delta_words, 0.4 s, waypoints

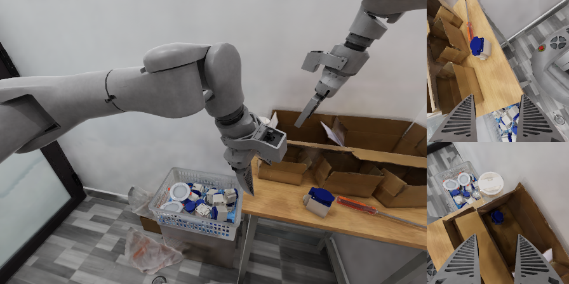R 323 258 563, -16 96 24, 69 -7 72, 81. L 131 346 360, 40 89 22, -56 43 -70, 95. Base. Camera 470, 0 54 84, 100 0 0

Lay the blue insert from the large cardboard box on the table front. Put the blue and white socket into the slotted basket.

R down 1 tipaway 0 open 1 L right 0 tipaway 0 open 1 B510499502
